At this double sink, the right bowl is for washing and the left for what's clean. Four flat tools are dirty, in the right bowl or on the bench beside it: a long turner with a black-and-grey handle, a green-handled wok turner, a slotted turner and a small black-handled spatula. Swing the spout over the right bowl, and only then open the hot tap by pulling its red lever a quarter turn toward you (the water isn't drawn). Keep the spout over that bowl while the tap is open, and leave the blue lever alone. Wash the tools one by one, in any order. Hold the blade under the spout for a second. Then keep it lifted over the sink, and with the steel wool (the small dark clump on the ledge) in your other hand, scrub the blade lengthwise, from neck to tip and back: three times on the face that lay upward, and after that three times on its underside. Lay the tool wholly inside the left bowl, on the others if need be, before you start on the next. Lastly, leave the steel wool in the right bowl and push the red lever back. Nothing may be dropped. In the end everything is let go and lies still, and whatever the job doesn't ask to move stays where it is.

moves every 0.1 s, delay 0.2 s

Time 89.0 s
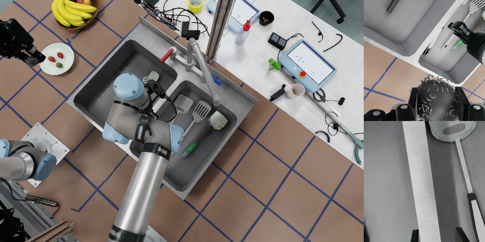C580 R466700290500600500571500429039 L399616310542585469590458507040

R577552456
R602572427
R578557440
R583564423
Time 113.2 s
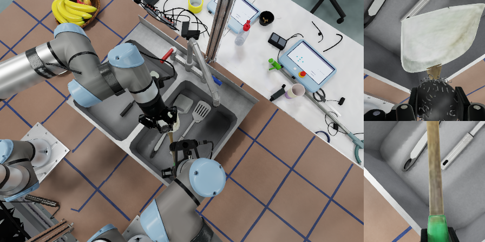C580 R492674231471596497595529513022 L483668268529584454595477520040

R498498500498503527490 L484489499504496480490
R498498500498502522490 L486491499503497483490
R498498500498502524490 L485492499504497481490
R498498500498502526490 L484493498504497480490
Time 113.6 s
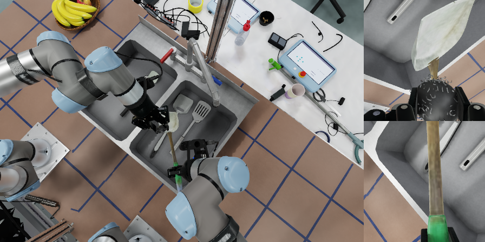C580 R492674231452588496587548511022 L480665268543579457590462522040

R498498500498503530490 L483495498505498477490
R498498500497503532490 L482497498506498476490
R498497500497503534490 L483499498506499474490
R498497500497503535490 L484501498506499474490
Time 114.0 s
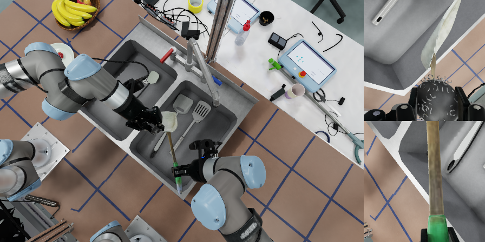C580 R491674231434575496575566508022 L476664267557572460582447522040

R498496500497504535490 L486503498506500473490
R499496500497504535490 L488505499507501473490
R499496500497504535490 L491507500507501473490
R499496500497504535490 L493508501507502473490
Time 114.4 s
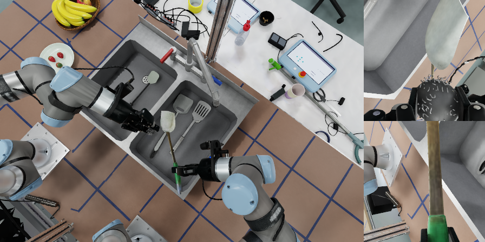C580 R491673231417556496556583505022 L473664267570561464570431519040

R499496500497503534490 L496509503507502474490
R499496500497503532490 L499511504506503476490
R499497501498503527490 L500509504505503480490
R499497501498502523490 L502508504505503483490
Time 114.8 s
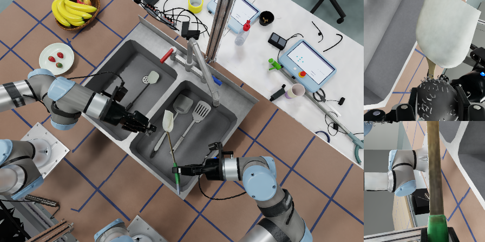C580 R490672231405530497530595502022 L472665267582546466553416514040

R500497501498502520490 L503507504504502486490
R500498500498502518490 L504507504504502487490
R500498500499502516490 L505507504503502488490
R500498500499501514490 L505506504502502490490
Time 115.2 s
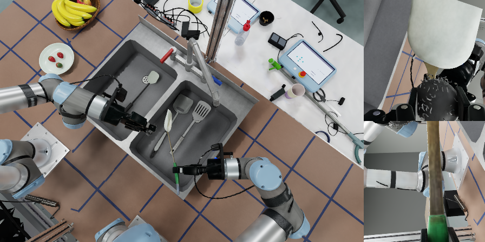C580 R490672231400510499510600500022 L472667268587534465539408509040

R500498500499501512490 L504505504502502491490
R500499500499501510490 L504504504502501493490
R500499500499501508490 L504503504501501494490
R500499500499501507490 L504502504501501495490
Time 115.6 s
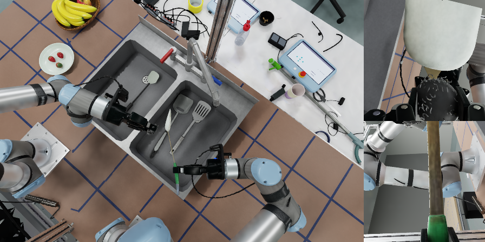C580 R490671231400497500497600499022 L473668268590526464530405506040

R500499500499501506490 L504502503501501496490
R499499500499501506490 L504502503501501496490
R499499500499501506490 L504502503501501496490
R499499500499501506490 L504502503501501496490
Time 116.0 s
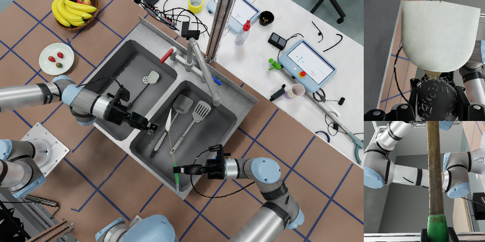C580 R490671231400492500492600499022 L474669269590523464527404505040

R500499500499500506490 L504502504501501496490
R500499500500500506490 L504502504501501496490
R500500500500500506490 L504502504501500496490
R500499500500500506490 L504502504501500496490
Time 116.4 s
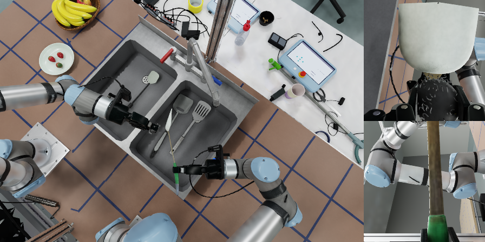C580 R490671231401487501487599498022 L475669269591520463523403504040

R500499500500500505490 L504502503501500496490
R500499500499500504490 L504502503501500497490
L503501502
L502501502
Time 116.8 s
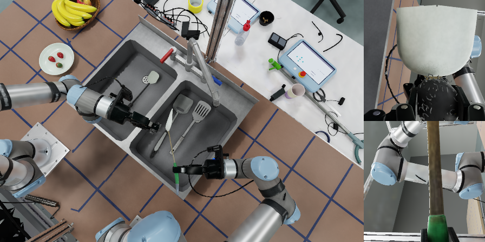C580 R490671231401483501483599498022 L476669269591517463520402503040

L501501502
hold
hold
hold
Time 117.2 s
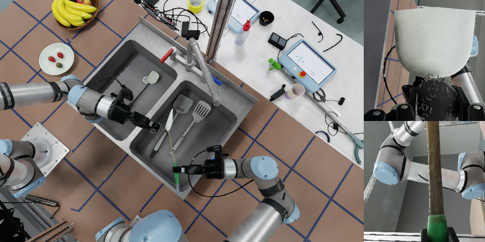C580 R490671231402482501482598498022 L476669270591516463519402503040

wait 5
L505501495
L509502491
L513503488
L516504484
L515504486
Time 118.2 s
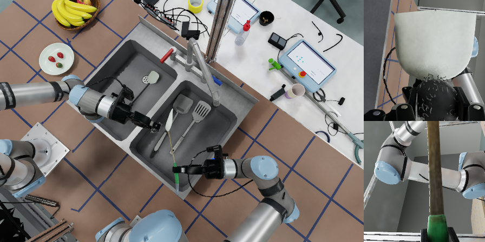C580 R490671231402481501481598497022 L478670269591516463519402503040

L516504490500503500490
L516503494499506500490
L511502503499506500490
L505501509499506500490
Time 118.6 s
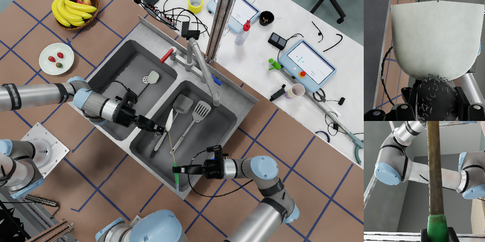C580 R490671231402481501481598497022 L481671267591516463519402503040

L501501512499504500490
L501501517
L503502519
L505502521
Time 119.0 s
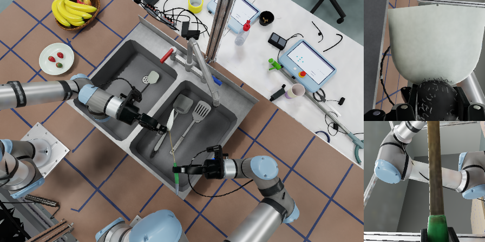C580 R490671231402481501481598497022 L483671268589516458519402503040

L507502523
L507502521
L508502521
L508503521
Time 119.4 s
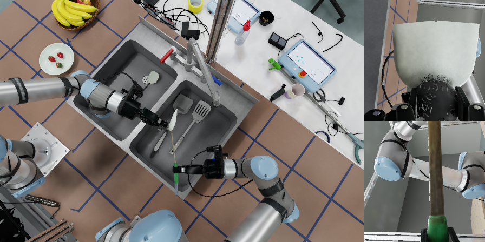C580 R490671231402481501481598497022 L484671273589516457519402503040

L509503522
L509503522500501500490
L510503523
L510503523
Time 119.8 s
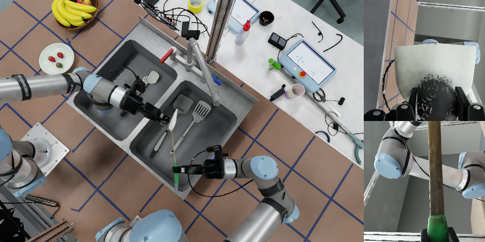C580 R490671231402481501481598497022 L486672278589516457519402503040

L510503523
L509503521
L504501510
L500500499500501500490
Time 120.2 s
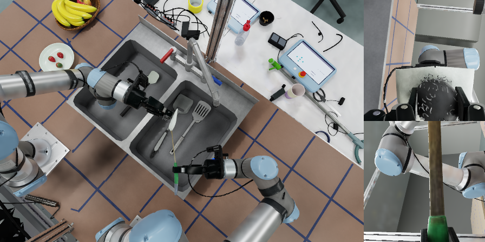C580 R490671231402481501481598497022 L488673284589516457519402502040

L496499489
L494499482
L492498478
L491496475500501500490
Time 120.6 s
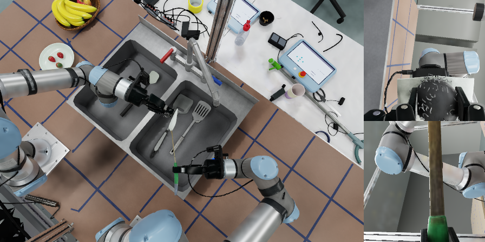C580 R490671231402481501481598497022 L489673284589516456519402503040

L491496475
L492497477
L492497477499501500490
L492497477
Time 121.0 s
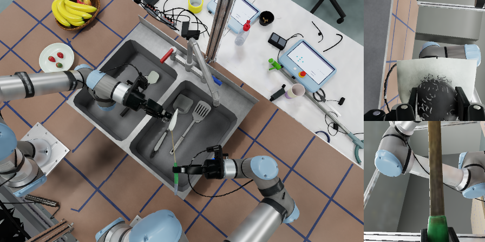C580 R490671231402481501481598497022 L487673279588516456519402502040

L492497476
L492497475
L493497477
L497498477500501500490
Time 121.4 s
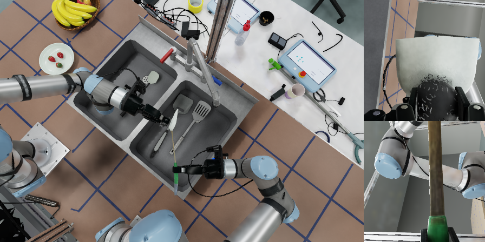C580 R490671231402481501481598497022 L485672274588516455519402503040

L501498477
L504499479
L502499490
L500499501500502500490
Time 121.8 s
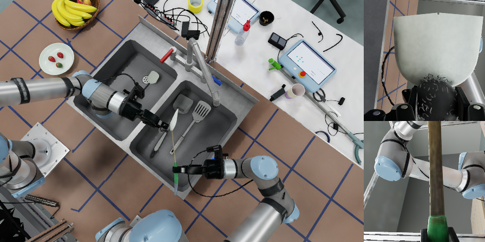C580 R490671231402481501481598497022 L484672270588516455519402503040

L499499507
L501500513
L504501518
L506502520
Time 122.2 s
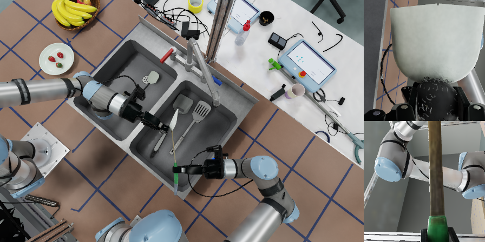C580 R490671231402481501481598497022 L484672269587516454519402502040

L508502522
L508502520
L508502521
L509503521
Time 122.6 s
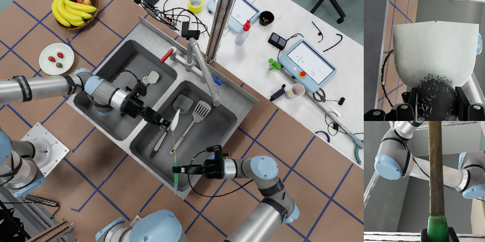C580 R490671231402481501481598497022 L486672274587516453519402502040

L510503521
L510503522
L511503522499501500490
L511503522
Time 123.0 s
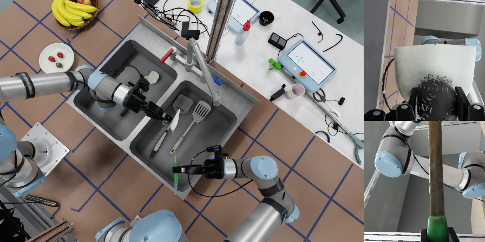C580 R490671231402481501481598497022 L488672278587516453519402502040

L511503522
L510503520
L505502509
L500500499
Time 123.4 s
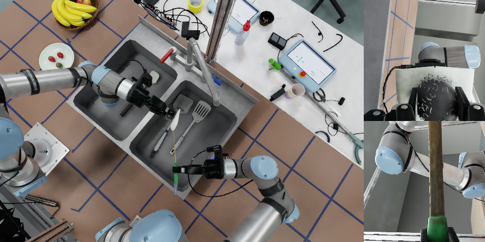C580 R490671231402481501481598497022 L491673284587515453519402503040

L496499489500501500490
L493498483
L491497478
L490496476
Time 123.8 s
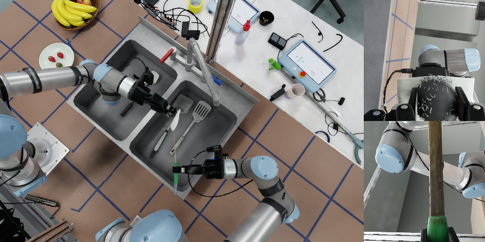C580 R490671231402481501481598497022 L491674285587515453519402503040

L490496475500501500490
L491497478
L491497478
L491497477
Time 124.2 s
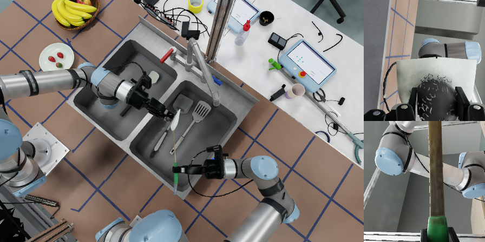C580 R490671231402481501481598497022 L489673279586515452519402503040

L491497476
L491496475500501500490
L492497477
L497497477
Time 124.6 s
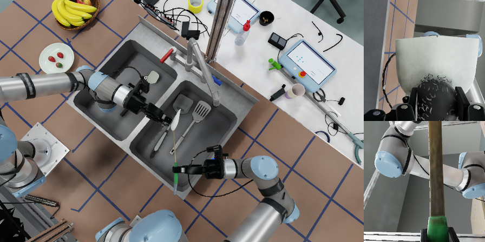C580 R490671231402481501481598497022 L487673275586515452519402503040

L500498477
L503499479
L502499490500501500490
L500499501
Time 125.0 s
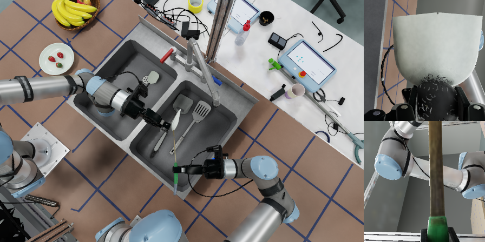C580 R490671231402481501481598497022 L486672270586515451519402503040

L499499507
L501500513500502500490
L504501517
L507502520
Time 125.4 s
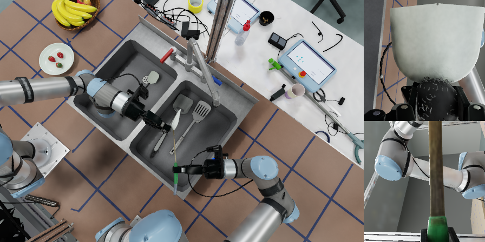C580 R490671231402481501481598497022 L486672269586515451519402502040

L509503521
L509502520
L509503520
L510503520
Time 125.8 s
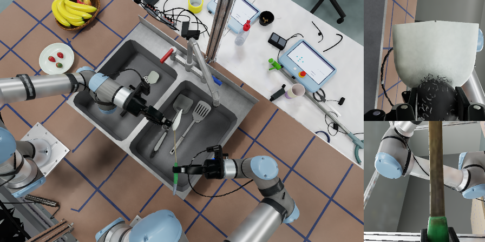C580 R490671231402481501481598497022 L488672274585515450519402502040

L511503521
L511503522499501500490
L512503522
L512503522
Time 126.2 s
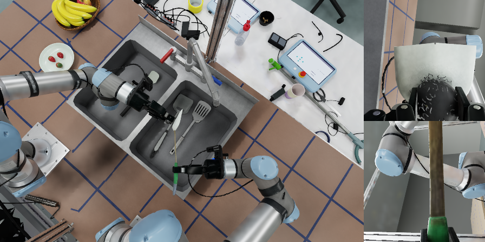C580 R490671231402481501481598497022 L490673278585515450519402502040

L512503522
L511503520
L505502509
L500500499
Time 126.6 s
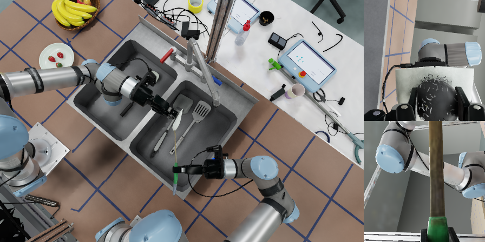C580 R490671231402481501481598497022 L493673283585515449519402503040

L495499489
L492498483500501500490
L490497479
L489496476
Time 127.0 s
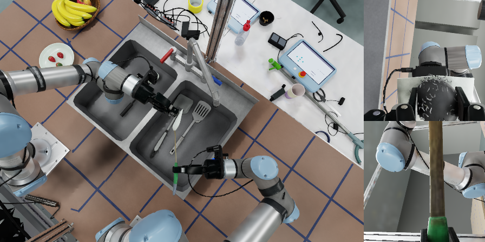C580 R490671231402481501481598497022 L493674285585515449519402503040

L489496476
L490496478
L491496478500501500490
L491496477
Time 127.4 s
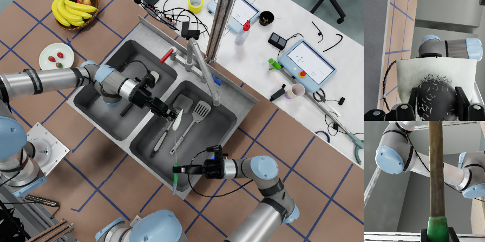C580 R490671231402481501481598497022 L491673280584515448519402503040

L491496476
L490497475
L491497478
L495498477500501500490
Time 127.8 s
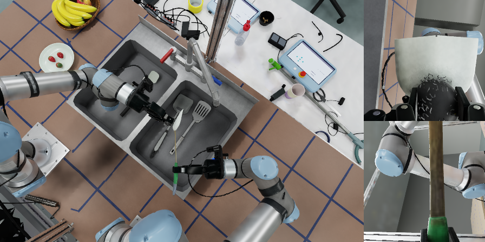C580 R490671231402481501481598497022 L488673274584515448519402502040

L499498477
L502498479
L489490491500500504490
L476481502500499508490
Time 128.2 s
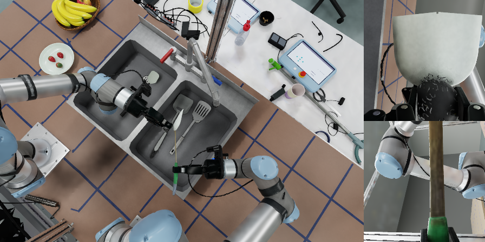C580 R490671231402481501481598497022 L487672270584515447519402502040

L459471515501498513490
L446463525502497516490
L437458529502496518490
L431456531502496520490
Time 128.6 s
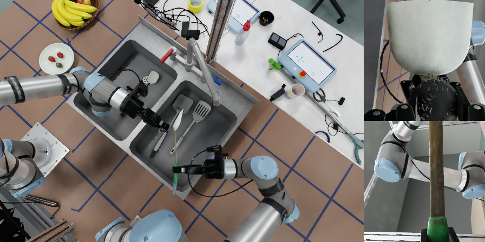C580 R490671231402481501481598497022 L482667271583521448526403502040

L428455531502495520490
L443466523502496516490
L442464523502496516490
L441462524502497517490
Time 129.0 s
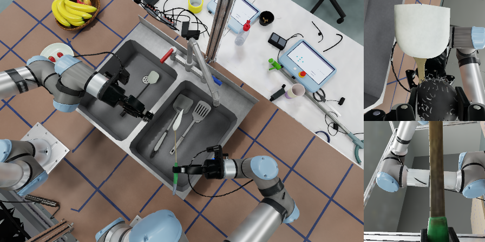C580 R490671231402481501481598497022 L469658278581533452539408501040

L436458528502496518490
L432454530502496520490
L428452531502496520490
L444463523502497516490
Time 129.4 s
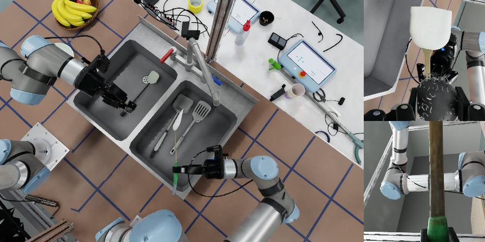C580 R490671231402481501481598497022 L455650285577545455552414501040

L443462523502497516490
L442462524502496516490
L437458528502496518490
L433454531502495519490
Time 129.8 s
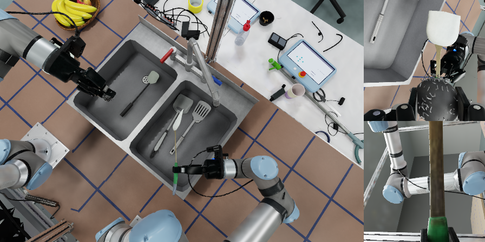C580 R490671231402481501481598497022 L440640293571557458564423502040

L430452532502495520490
L445463524502497515490
L444462524502497516490
L443462526502497516490
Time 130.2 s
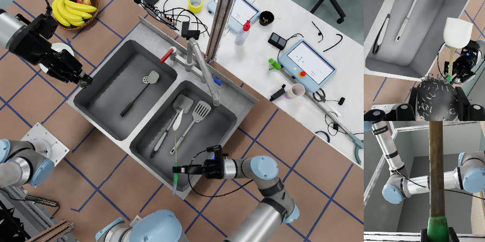C580 R490671231402481501481598497022 L423628301561570463576435503040

L438459529502496518490
L433455532502495520490
L430453533502495521490
L446464525502496516490
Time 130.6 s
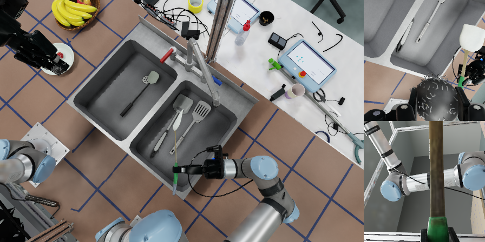C580 R490671231402481501481598497022 L410619308552578466584446505040

L462475517501498511490
L478486509501499506490
L489493504500500503490
L495497501
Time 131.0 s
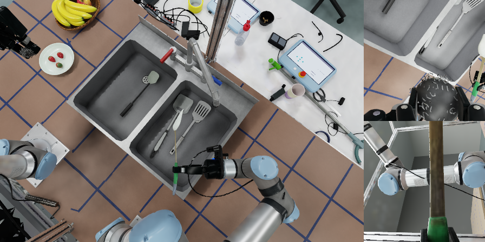C580 R490671231402481501481598497022 L397610314543585468590457506039

L498499500
hold
hold
hold
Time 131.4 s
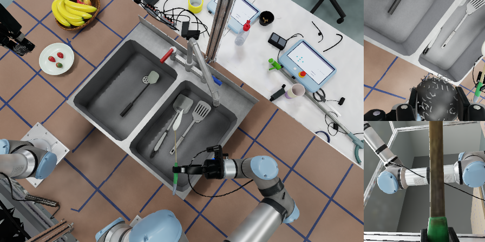C580 R490671231402481501481598497022 L396610315542585468590458506039

R497501501500501492490
R495502502499501483490
R493503504499502475490
R493503504499502470490
R493504505498502467490
R493504505498502466490
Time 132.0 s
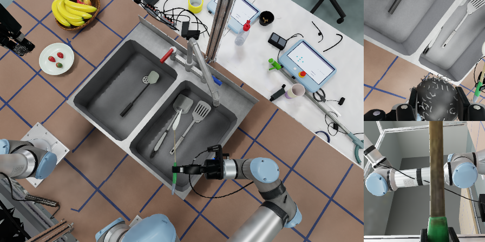C580 R489671232400492502492600497022 L396610314542585468590458506039

R493504506498502466490
R493503506498502465490
R493503506498502465490
R493503506498502465490
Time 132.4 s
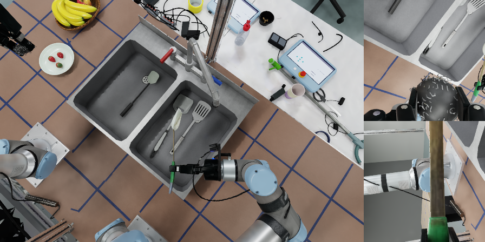C580 R487672233403524503523597495022 L396610314542585468590458506039

R493503505498502465490
R493503505498502466490
R495502504499502474490
R495502504499502475490
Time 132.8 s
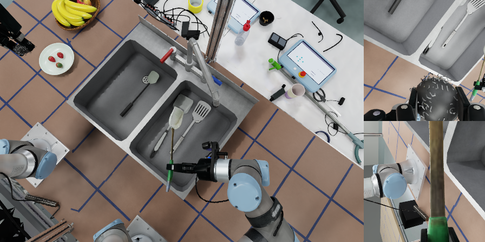C580 R485673234414551504550586492022 L396610314542585468590458506039

R496502504499502477490
R496502503499501478490
R496502503499501478490
R497501503499501479490
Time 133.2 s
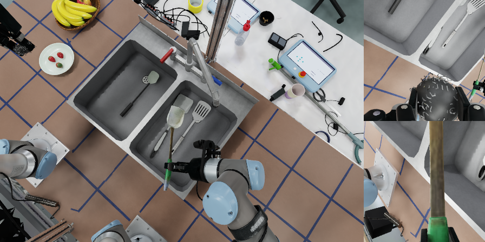C580 R484673235426567504567574490022 L396610314542585468590458506039

R497501503499501480490
R497501503499501482490
R497501502499501484490
R497501502499501485490
